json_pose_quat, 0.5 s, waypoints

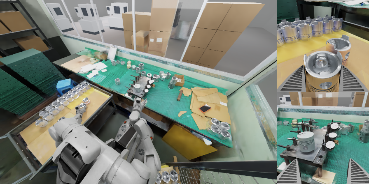R 547 28 415, 87 27 -41, 30 -96 0, 113. L 209 836 75, 48 74 -47, 84 -55 0, 83. Camera 65 -213 1157, 56 32 -76, 49 -87 0
{"right": {"position": [0.547, 0.028, 0.415], "rotation": [0.081, -0.830, -0.125, -0.537], "gripper": 0.113}, "left": {"position": [0.209, 0.836, 0.075], "rotation": [0.245, -0.755, -0.409, -0.450], "gripper": 0.083}}

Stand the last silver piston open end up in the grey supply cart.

{"right": {"position": [0.547, 0.029, 0.415], "gripper": 0.114}, "left": {"position": [0.209, 0.837, 0.075], "rotation": [0.246, -0.752, -0.414, -0.449], "gripper": 0.106}}
